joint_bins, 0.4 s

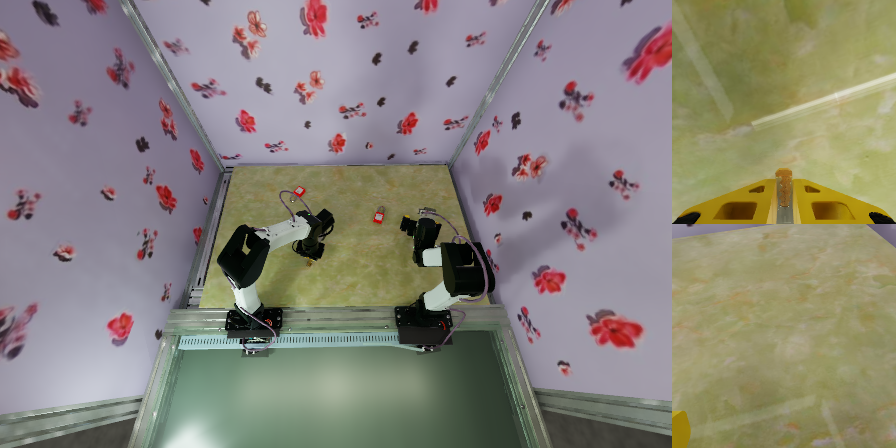R joints 2 90 20 44 14 7, 369 -343 74, 87 -24 -44, -26 -96 0, 94. L joints -42 105 69 -58 0 -21, 226 104 49, -7 4 -100, -35 -94 -2, 7. Camera -153 10 973, 49 0 -87, -2 -100 0

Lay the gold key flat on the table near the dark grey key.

128 128 128 128 128 128 255 153 105 101 132 128 168 0
